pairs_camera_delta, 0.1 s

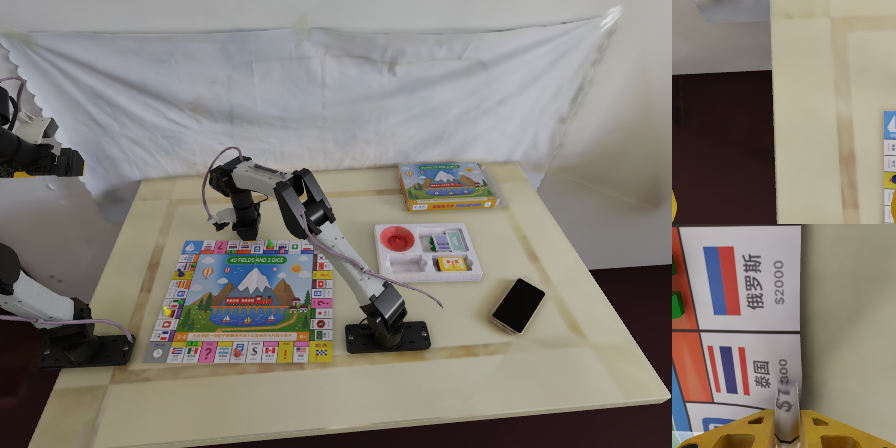R -249 38 1130, 2 71 70, -1 -70 71, 9. L -630 -117 854, -3 22 97, 100 -3 4, 94. Camera 863, 1 -70 -72

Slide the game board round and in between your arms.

R: position x=-14 y=+16 z=-24 rotation rx=+0.5 ry=-2.5 rz=-2.0 grip=-6 | L: position x=+0 y=+0 z=+0
